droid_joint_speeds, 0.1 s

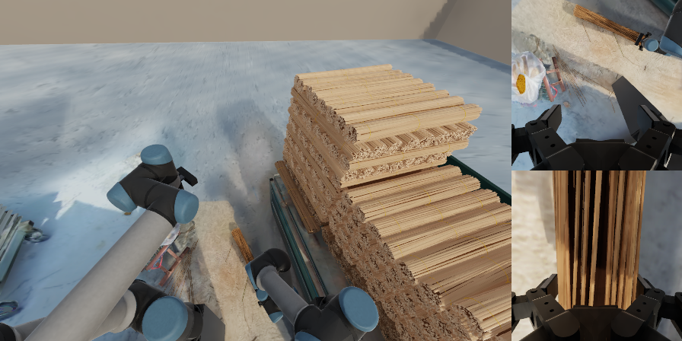R joints -149 38 73 -197 -101 7, 191 -81 39, 4 -20 -98, 42 -89 20, 84. L joints -204 -116 117 -90 -90 18, 332 299 1043, -2 2 -100, -68 -74 0, 85. Camera -94 27 1697, 69 -3 -72, -5 -100 0

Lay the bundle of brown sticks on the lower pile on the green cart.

[0.05, -0.17, 0.26, -0.07, 0.00, 0.05, 0.00, 0.00, 0.00, 0.00, 0.00, 0.00, 0.00, 0.00]
